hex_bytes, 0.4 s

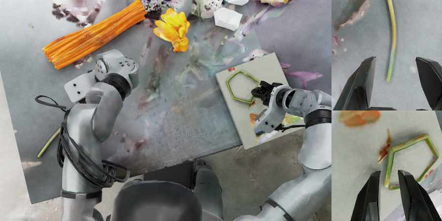R 243 839 159, -33 90 29, -83 -42 35, 18. L -183 810 150, -38 90 -21, -48 1 88, 46. Camera 871, -1 99 13, 100 1 0

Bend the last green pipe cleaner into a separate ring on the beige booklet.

8209225D77DA7E48D6B588008008008008008006D4
